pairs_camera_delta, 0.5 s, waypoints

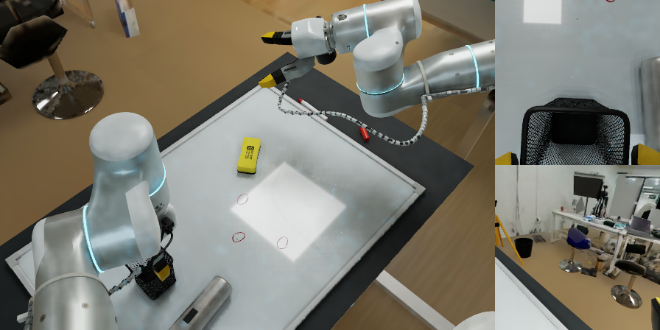R 30 -269 1190, -93 13 34, 5 -88 48, 134. L -212 213 986, 1 61 79, 71 56 -44, 82. Camera 1018, 0 -61 -79

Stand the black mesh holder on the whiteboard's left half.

L: position x=-1 y=+4 z=+5 rotation rx=+0.0 ry=-0.1 rz=+0.4 grip=+20
